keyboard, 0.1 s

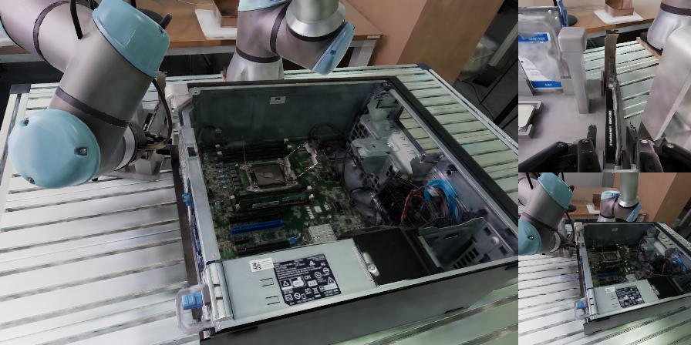R -158 439 474, 3 63 78, 100 2 -5, 35. Camera 512, 9 72 68, 99 -13 0

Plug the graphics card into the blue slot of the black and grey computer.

> x35
